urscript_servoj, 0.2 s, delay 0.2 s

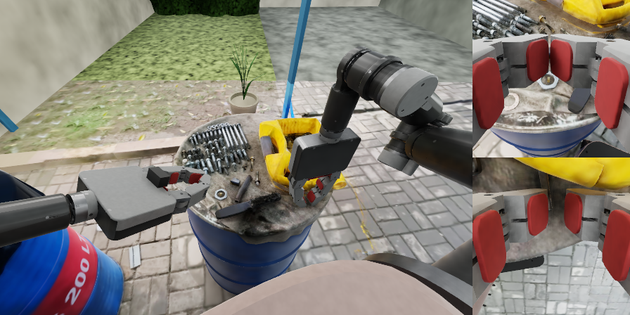R joints -34 61 -146 128 75 -121 -84, 298 -361 11, -2 -2 -100, -21 -98 2, 20. L joints -117 -109 152 -122 -11 94 -13, 410 -88 140, 34 -76 -56, -91 -40 -1, 9. Torso joints 35. Base. Head -24 47. Camera 72 -33 572, 63 -27 -72, -41 -91 -1
servoj([-0.6018, 1.0678, -2.5447, 2.2275, 1.3098, -2.1040, -1.4603]) # right
rq_move(206) # right
servoj([-2.0439, -1.9059, 2.6511, -2.1380, -0.1958, 1.6435, -0.2260]) # left
rq_move(234) # left
set_torso([0.035])
set_base([0.000, 0.000, 0.0000])
set_head([-0.4184, 0.8194])

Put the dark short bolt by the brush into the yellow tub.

servoj([-0.5972, 1.0716, -2.5444, 2.2227, 1.3147, -2.1042, -1.4601]) # right
rq_move(196) # right
rq_move(235) # left
set_base([0.000, 0.000, 0.0021])
set_head([-0.4168, 0.8190])
